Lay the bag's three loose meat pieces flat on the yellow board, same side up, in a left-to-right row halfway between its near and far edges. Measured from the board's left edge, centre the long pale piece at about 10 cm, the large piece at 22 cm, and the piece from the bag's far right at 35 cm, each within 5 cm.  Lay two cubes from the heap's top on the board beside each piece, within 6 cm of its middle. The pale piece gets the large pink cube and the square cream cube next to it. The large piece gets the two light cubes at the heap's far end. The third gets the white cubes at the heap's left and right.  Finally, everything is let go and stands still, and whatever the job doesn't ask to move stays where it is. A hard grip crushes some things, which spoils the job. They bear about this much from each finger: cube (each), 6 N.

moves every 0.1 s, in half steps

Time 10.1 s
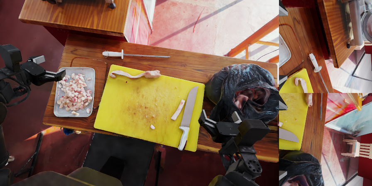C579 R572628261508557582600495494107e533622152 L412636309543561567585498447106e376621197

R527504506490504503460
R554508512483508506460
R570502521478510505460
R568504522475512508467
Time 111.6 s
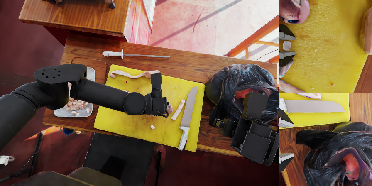C579 R586639244525596515592481467053e590562164 L525678267520598504598480503026e432603270

hold
hold
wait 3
L499470504
L498442507
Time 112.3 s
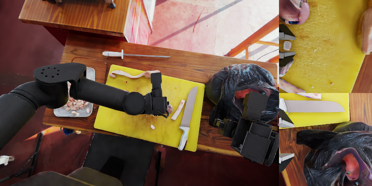C579 R586639244525596515592481467053e590562164 L525674268519598505598481503026e431602271

L486432509
L471440507498500501500
L447466507497498503496
L436486504
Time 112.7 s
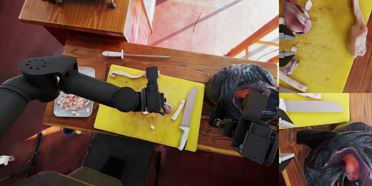C579 R586639244525596515592481467053e590562164 L518665270519598504598481504024e424599276

L427500507499498503500
L427502509
L428502511499498504500
L428502511e442480515
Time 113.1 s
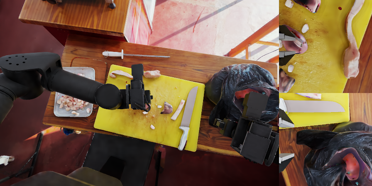C579 R586639244525596515592481467053e590562164 L505665272517598504598483506022e412598278

L430502510497500503500e441476513
L429502515497498505500
L430502512
L429502508499500503500
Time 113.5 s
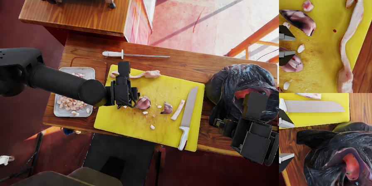C579 R586639244525596515592481467053e590562164 L489666275514599503599486507022e398594279

L428500511499500504500
L428500513
L430500512499498503500
L428502513
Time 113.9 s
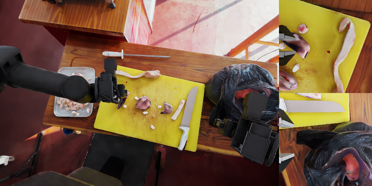C579 R586639244525596515592481467053e590562164 L475666278512599503599488508022e385590278

L430502512499498503500
L428502513497498505500
L430500510
L430500512499498503500
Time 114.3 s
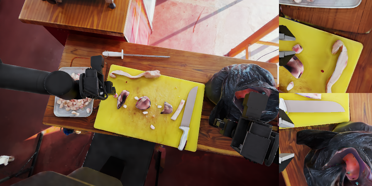C579 R586639244525596515592481467053e590562164 L460666281510599503599490510022e374586274

L428500511497498505500
L430500510
L430500512499498503500
L430502512
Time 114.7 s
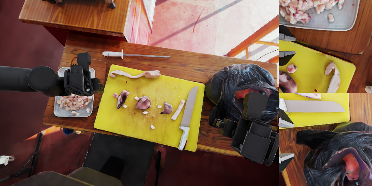C579 R586639244525596515592481467053e590562164 L448667284508600502599492511022e365581270

L430502512499498503500
L428500513497498505500
L428500513
L429502515499498504500
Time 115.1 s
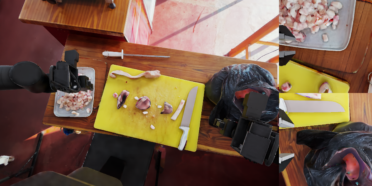C579 R586639244525596515592481467053e590562164 L432667287505600501599495512022e355575264

L427502515
L430502517499496504500
L426502518
L429502515
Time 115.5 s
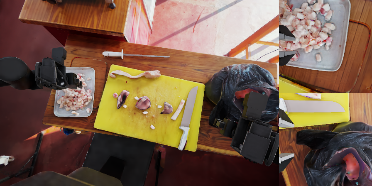C579 R586639244525596515592481467053e590562164 L418668290503600501599497513022e350571258

L454500509
L462500506499498504500
L458500507
L453502511
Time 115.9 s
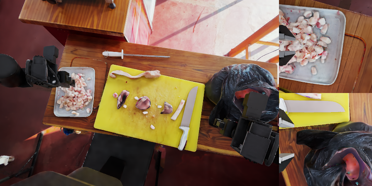C579 R586639244525596515592481467053e590562164 L409668292502600500599498514022e347568254

L473500507
L480500504499498503500
L478500505
L476500504
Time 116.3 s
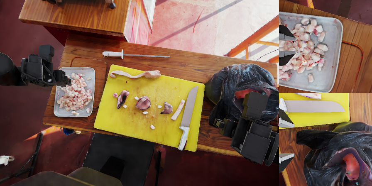C579 R586639244525596515592481467053e590562164 L405668293500600500599500515022e346567253

L480498504
L486498502
L487500504
L489500504
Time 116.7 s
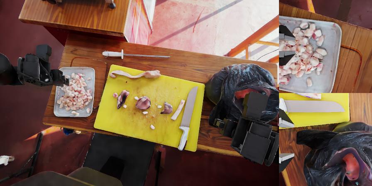C579 R586639244525596515592481467053e590562164 L402668293500600500599500515022e345567252

L487498504
L490498503
L492498502
L496498501
